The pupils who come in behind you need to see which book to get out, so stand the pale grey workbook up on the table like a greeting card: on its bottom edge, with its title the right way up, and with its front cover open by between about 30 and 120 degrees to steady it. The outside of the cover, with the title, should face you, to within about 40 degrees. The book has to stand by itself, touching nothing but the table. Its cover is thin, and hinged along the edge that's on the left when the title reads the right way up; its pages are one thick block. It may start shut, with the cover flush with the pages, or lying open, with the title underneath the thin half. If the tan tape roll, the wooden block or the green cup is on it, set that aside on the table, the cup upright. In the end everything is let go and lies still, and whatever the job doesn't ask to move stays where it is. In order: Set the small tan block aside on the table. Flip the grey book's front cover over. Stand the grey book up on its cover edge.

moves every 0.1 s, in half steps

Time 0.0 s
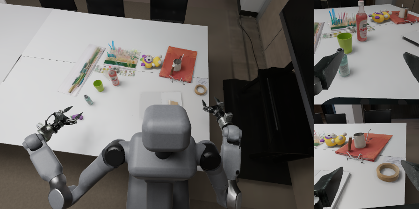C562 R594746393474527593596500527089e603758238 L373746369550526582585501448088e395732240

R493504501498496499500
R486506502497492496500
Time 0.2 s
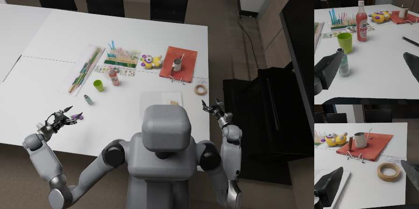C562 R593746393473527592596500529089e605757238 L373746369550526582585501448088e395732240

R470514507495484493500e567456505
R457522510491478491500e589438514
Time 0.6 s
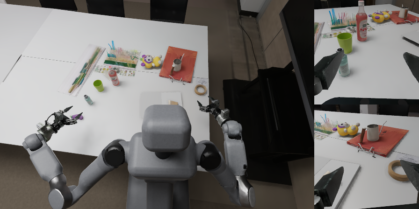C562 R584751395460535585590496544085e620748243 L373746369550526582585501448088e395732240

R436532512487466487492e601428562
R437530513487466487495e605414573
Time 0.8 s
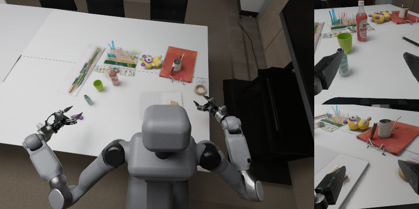C562 R577753396452541578584494555081e630741250 L373746369550526582585501448088e395732240

R436536511486466484495
R438536512487466485500
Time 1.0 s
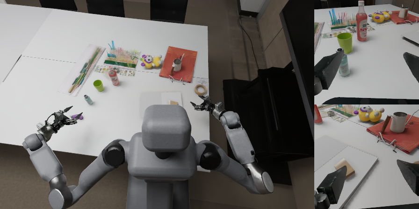C562 R571757397445547569576493565078e639733258 L373746369550526582585501448088e395732240

R440534512487466487500e576398603
R442534513487466487500e573370617
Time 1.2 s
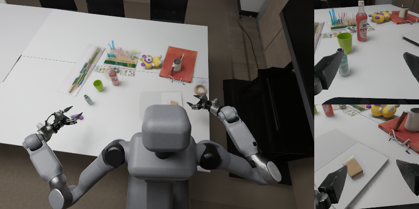C562 R564760398439552560567494574077e646723269 L373746369550526582585501448088e395732240

R447542512488466483500
R450544511488468483500
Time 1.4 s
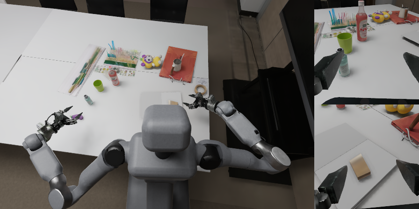C562 R558764399435557550558494582077e651712281 L373746369550526582585501448088e395732240

R460550509488468480495e483576592
R435536519487466489495e466618604
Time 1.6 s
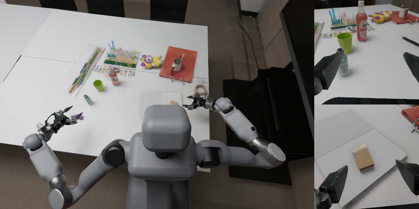C562 R555770398434564540549495587074e649718288 L373746369550526582585501448088e395732240

R428534522487462489500e460594621
R432532524489464490500
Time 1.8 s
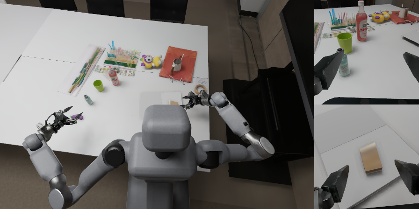C562 R548774400433569528536498593072e645727299 L373746369550526582585501448088e395732240

R448524523493474492500
R461520516493480492500
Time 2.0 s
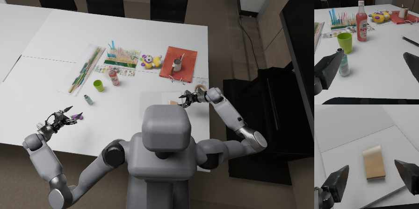C562 R544777401433571520527499596072e642731308 L373746369550526582585501448088e395732240

R475514510496486496500
R482508509497490496500
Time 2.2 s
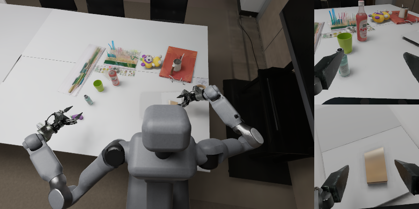C562 R542779402433573515523500597072e640733313 L373746369550526582585501448088e395732240

R493506505e500488518
R496500503e505486507
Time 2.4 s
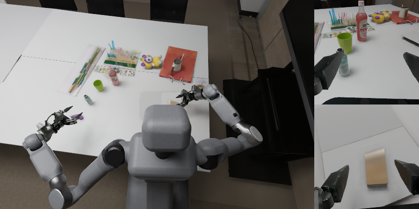C562 R540779402433573514521501598072e639732315 L373746369550526582585501448088e395732240

R504500502
hold
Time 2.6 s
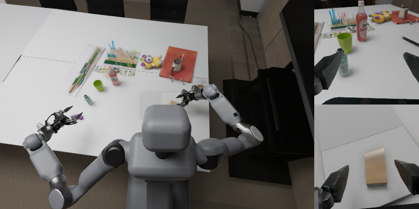C562 R541779402434573514521501598072e639731315 L373746369550526582585501448088e395732240

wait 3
R489522508502504501500
R477546515501506503500
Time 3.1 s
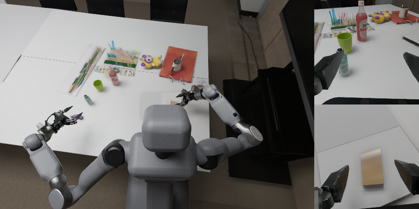C562 R540781404434573517523499597072e639732315 L373746369550526582585501448088e395732240

R474556507
R480554504497502501500
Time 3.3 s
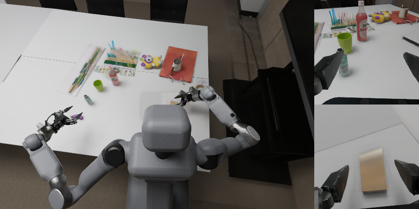C562 R537786405433573517524500597072e637735316 L373746369550526582585501448088e395732240

R487544503
R492540498e498502504
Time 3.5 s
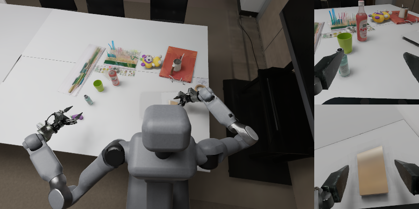C562 R536791406433572517525500597072e636737316 L373746369550526582585501448088e395732240

R496532498e502494505
R499524497
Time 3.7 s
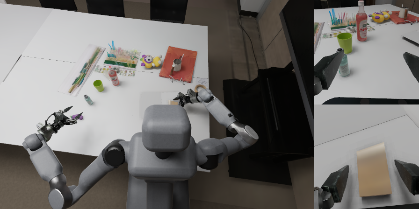C562 R536794405433573517525500597072e636736316 L373746369550526582585501448088e395732240

R500510500501500498460
R500504500500500500460
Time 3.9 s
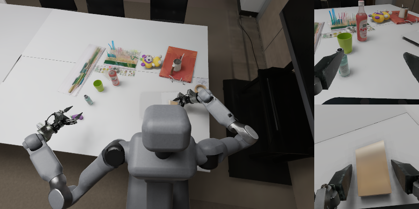C562 R536794405434573517525500597054e636736316 L373746369550526582585501448088e395732240

R498502499500500500460
R498500499500500500460
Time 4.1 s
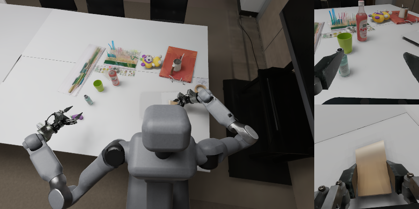C562 R536794406434573517525500597045e636736316 L373746369550526582585501448088e395732240

R498500499500500500460
R498500499500500500460
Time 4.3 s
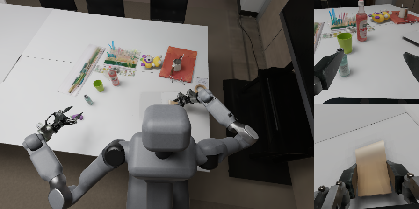C562 R536794406434573517525500597045e636736316 L373746369550526582585501448088e395732240

R498486499
R498472499
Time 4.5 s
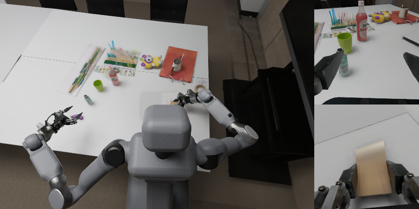C562 R536793405434573517525501597045e636736316 L373746369550526582585501448088e395732240

R500450500
R501434503
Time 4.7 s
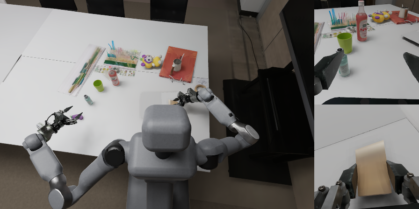C562 R536789405434573516525501597045e637735317 L373746369550526582585501448088e395732240

R500454504
R500480504e505484507
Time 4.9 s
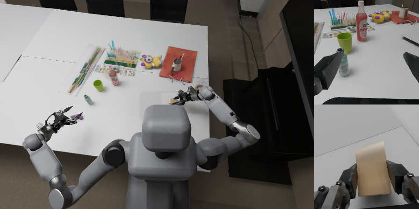C562 R535785405434573517525500597045e638733317 L373746369550526582585501448088e395732240

Re504488504
R504500502
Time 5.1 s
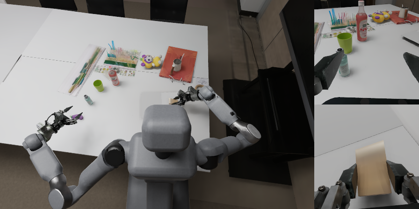C562 R536785405434573517525500597045e638732317 L373746369550526582585501448088e395732240

hold
hold
R519496503500504500490 L506502501
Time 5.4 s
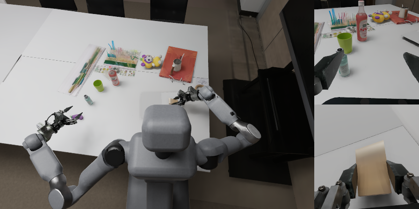C562 R536785405434573517525500597045e638732317 L373746369550526582585501448088e395732240

R538496504500508500490 L513504502496500498500
R575496506500516500490 L531508505491498496495
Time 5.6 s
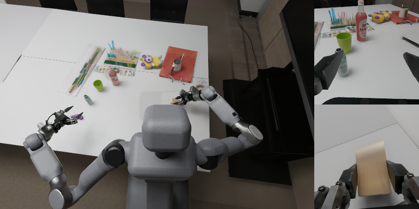C562 R541784406434573520529500596045e640730314 L375746370550527582586499448088e395732239

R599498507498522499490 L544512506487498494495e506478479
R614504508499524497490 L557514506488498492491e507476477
